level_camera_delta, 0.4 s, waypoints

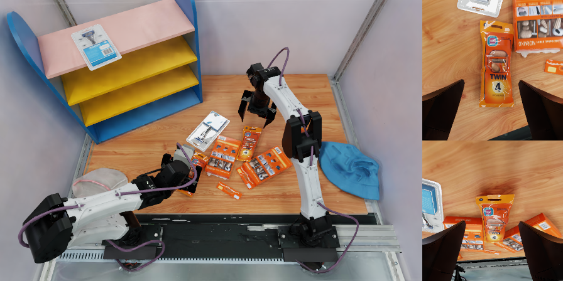R 152 875 601, -1 99 12, 95 5 -32, 90. L -122 880 369, 27 64 72, 92 3 -38, 90. Camera 961, -2 86 50, 100 3 0

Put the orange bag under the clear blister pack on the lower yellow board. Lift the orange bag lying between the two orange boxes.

R500509478487497497500 L507504508506498495500
